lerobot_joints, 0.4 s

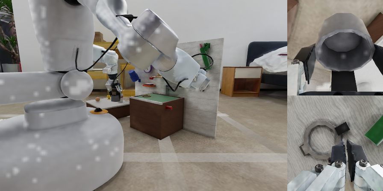R joints -52 40 4 86 -13 18 8, 622 -275 396, 91 42 0, 21 -45 87, 3. L joints 7 -31 56 -118 43 7 76, 347 243 216, 18 14 -97, -53 85 3, 66. Camera -212 -768 448, 62 76 -18, 77 -63 0
{"right_j1.pos": -51.7, "right_j2.pos": 39.7, "right_j3.pos": 3.9, "right_j4.pos": 86.1, "right_j5.pos": -13.1, "right_j6.pos": 17.9, "right_j7.pos": 8.4, "right_grip.pos": 3, "left_j1.pos": 7.1, "left_j2.pos": -30.5, "left_j3.pos": 56.1, "left_j4.pos": -117.7, "left_j5.pos": 42.5, "left_j6.pos": 7.4, "left_j7.pos": 75.8, "left_grip.pos": 69}

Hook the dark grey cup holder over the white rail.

{"right_j1.pos": -51.7, "right_j2.pos": 39.7, "right_j3.pos": 3.9, "right_j4.pos": 86.1, "right_j5.pos": -13.1, "right_j6.pos": 17.9, "right_j7.pos": 8.4, "right_grip.pos": 3, "left_j1.pos": 4.8, "left_j2.pos": -38.4, "left_j3.pos": 57.4, "left_j4.pos": -117.5, "left_j5.pos": 44.2, "left_j6.pos": 3.4, "left_j7.pos": 79.1, "left_grip.pos": 52}
